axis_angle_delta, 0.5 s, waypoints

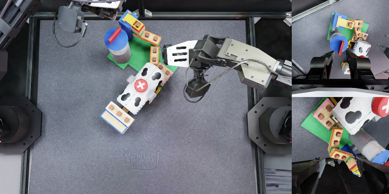R 214 -85 198, 26 42 -87, -21 90 37, 53. L 292 93 272, -10 -16 -98, -37 -91 19, 28. Camera 2 -9 844, 12 0 -99, 0 -100 0

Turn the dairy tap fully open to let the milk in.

right position: -12.2 -10.9 0.6; rotation: -0.05 0.50 -0.87 51.6; gripper: 5.4
left position: -2.7 -1.3 -0.7; rotation: 0.43 -0.34 -0.84 18.5; gripper: 4.0
